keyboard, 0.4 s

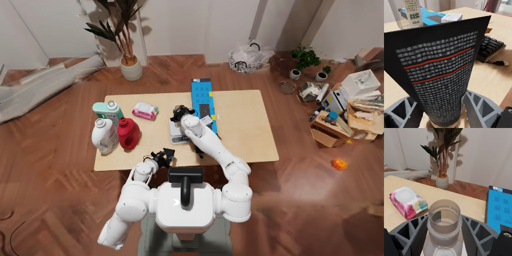R -62 1116 761, -37 48 79, 91 -1 42, 38. L -108 1282 542, 54 52 67, 78 -1 -62, 41. Camera 1351, 2 87 50, 100 -2 0

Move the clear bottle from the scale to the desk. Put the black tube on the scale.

R> x38 L> w1 x41
